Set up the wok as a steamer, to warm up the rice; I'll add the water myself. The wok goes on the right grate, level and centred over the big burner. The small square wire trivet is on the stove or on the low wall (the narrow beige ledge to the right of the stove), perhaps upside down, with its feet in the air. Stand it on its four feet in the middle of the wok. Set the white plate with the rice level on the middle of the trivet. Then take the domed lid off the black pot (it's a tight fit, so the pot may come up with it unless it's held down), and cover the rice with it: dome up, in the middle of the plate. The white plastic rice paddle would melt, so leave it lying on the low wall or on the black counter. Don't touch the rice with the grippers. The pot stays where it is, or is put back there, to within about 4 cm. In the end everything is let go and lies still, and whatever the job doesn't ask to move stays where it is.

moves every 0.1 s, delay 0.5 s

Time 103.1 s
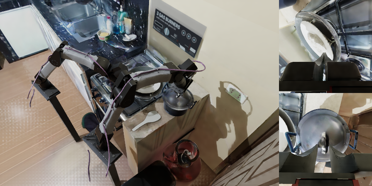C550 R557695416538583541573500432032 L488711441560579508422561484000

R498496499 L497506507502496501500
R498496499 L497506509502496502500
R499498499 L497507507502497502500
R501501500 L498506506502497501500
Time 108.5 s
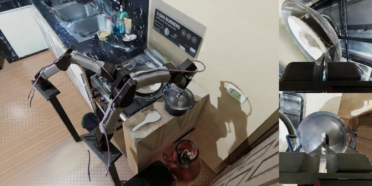C550 R558695417540581542572500430012 L491721448559579517424561479000

L500509493498504502500
L500509493498504502500
L500509493498504502500
L500509493498504503500
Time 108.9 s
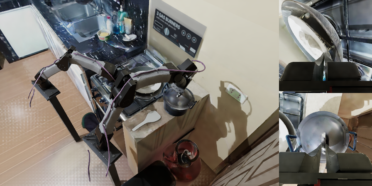C550 R558695417540581542572500430012 L492721448559579517424561479000

L499509493498503503500
L499508493498503502500
L499508493498503502500
L499509493498503502500
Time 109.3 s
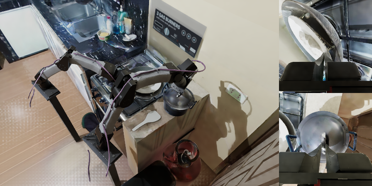C550 R558695417540582542572500430012 L492721448559579517424561479000

L499508494498502502500
L498509494498502503500
L498508494498502502500
L499509490498503502500
L500509485498503501500
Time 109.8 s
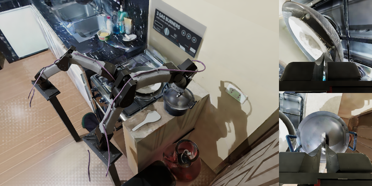C550 R558695417540582542572500430012 L492721448559579517424561480000

L499513485498503502500
L498517487498503503500
L497518487498503503500
L496519487499503504500
L495519488499502504500
L494519488499502504500
L496500485498502502500
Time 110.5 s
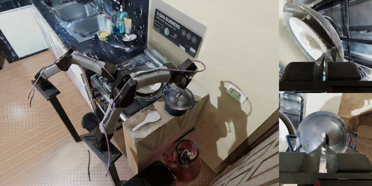C550 R558695417540582542572500430012 L493721448560578516424562480000

L496482483498503501500
L495466480498503500500
L497451478497502497500
L503453480497502494500
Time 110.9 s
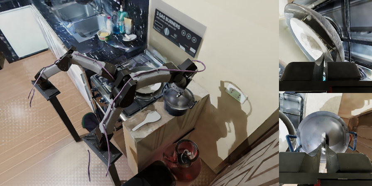C550 R558695417540582542572500430012 L494722448561578516425563480000

L507459486497500492500
L504474494498500494500
L502483496498499496500
L501487497499499497500
L500490497
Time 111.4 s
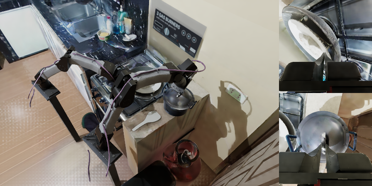C550 R558695417540582542572500430012 L491718445556581515421558481000

L500493498499499498500
L499496498499499499500
L499497498499499500500
L499499498
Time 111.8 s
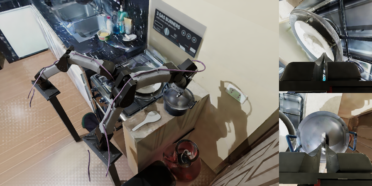C550 R558695417540582542572500430012 L491716443558580514422559481000

L499499498
L500497499
L500496499
L500496499
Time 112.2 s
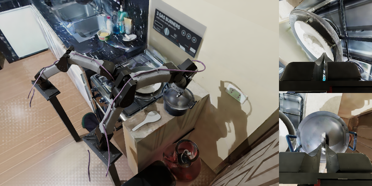C550 R558695417540582542572500430012 L492716443558580514422560481000

L500496499
L500496499
L500496499
L500496499
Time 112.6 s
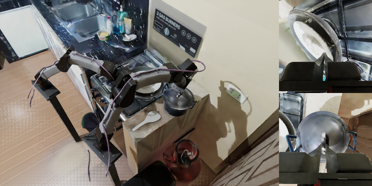C550 R558695417540582542572500430012 L491717443557581514422559481000

L500496499
L500496499
L500496499
L500496499
L500496499
L505493491501505494500
L511489484502511489500
L510492483503513490500
L509485483503514490500
L505491484502511494500
L499499487502508499500
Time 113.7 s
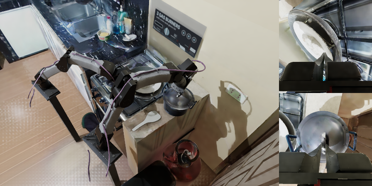C550 R558695417540582542572500430012 L492717443559580514423560480000

L497503489501506500500
L496507489500505501500
L494512490500504502500
L492516491500504503500
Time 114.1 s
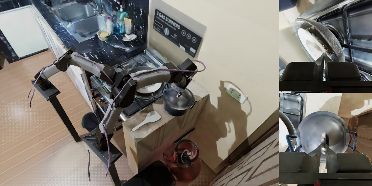C550 R558695417540582542572500430012 L497721442567573511428568487000

L491518491500504504500
L490520492500504505500
L490519491499503505500
L490518491499503505500
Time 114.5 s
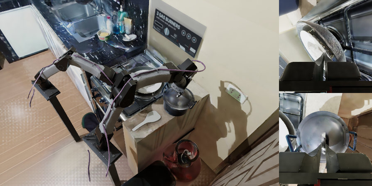C550 R558695417540582542572500430012 L498722441570571510430570490000

L488500490499503504500
L487482490498503502500
L483470490498503502500
L483459490498503501500
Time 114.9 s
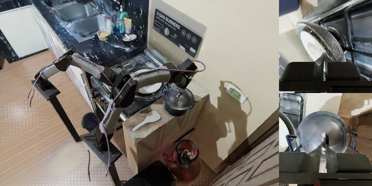C550 R558695417540582542572500430012 L498723441571570510431571491000

L490460490498503498500
L497461491498502495500
L500469493498501495500
L501477495498501496500
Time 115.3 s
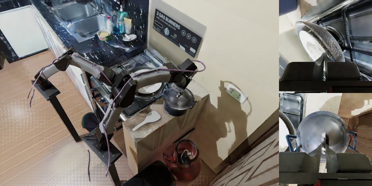C550 R558695417540582542572500430012 L495723441568573510428568492000

L502480496499501496500
L503483497499500496500
L504485497499500497500
L503484497499500497500
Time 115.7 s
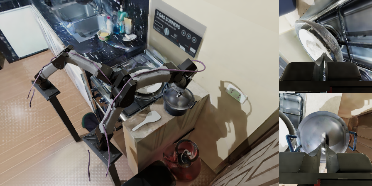C550 R558695417540582542572500430012 L493720440566574508426567492000

L504484496499500497500
L504484496499501496500
L504483496499501496500
L504484495499501496500
L504484495499501496500
L504484495499501496500
